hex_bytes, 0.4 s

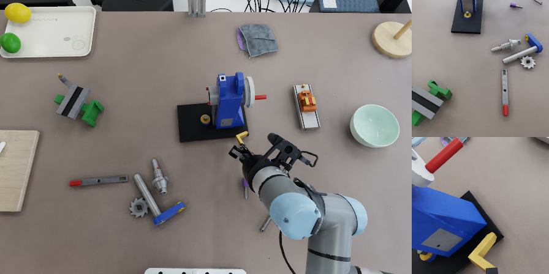R 115 710 220, -14 76 63, 82 45 -36, 15. L -471 483 188, 49 87 6, 15 -1 -99, 87. Camera 774, 1 94 34, 100 -1 0

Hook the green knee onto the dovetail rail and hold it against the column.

8245156D0A19443E68FF2800800800800800800007
